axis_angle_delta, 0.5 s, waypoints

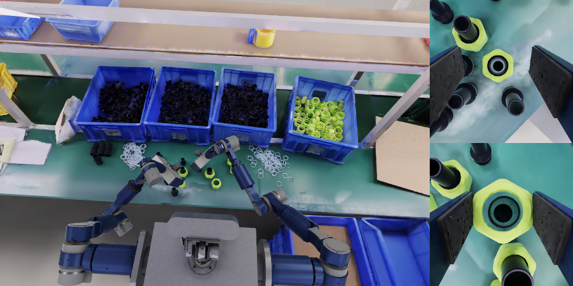R 526 69 86, 27 31 -91, 76 -64 0, 48. L 434 158 106, 29 -28 -91, -71 -70 -1, 57. Camera -110 -19 1246, 55 1 -84, 5 -100 3

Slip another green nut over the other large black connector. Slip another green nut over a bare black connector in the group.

right position: 0.1 0.0 -0.8; rotation: -0.25 0.59 -0.77 0.6; gripper: 4.2
left position: 0.0 0.0 0.0; rotation: -0.24 -0.18 -0.95 0.4; gripper: 5.6
